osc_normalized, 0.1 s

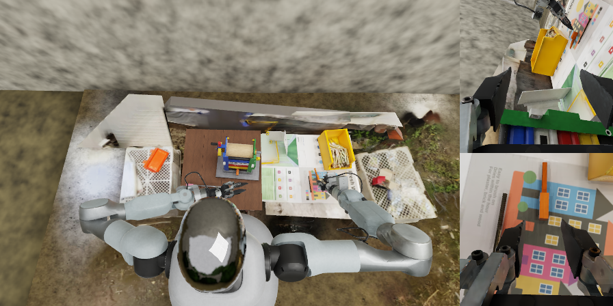R 359 -534 45, 49 9 -87, 17 -98 0, 33. L 277 -97 223, 26 -96 -13, -28 6 -96, 63. Camera 63 -34 1337, 33 1 -94, 3 -100 0

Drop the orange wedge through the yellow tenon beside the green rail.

[0.010, 0.002, -0.032, 0.000, 0.000, 0.000, 0.31, 0.000, 0.000, 0.000, 0.000, 0.000, 0.000, -0.39]
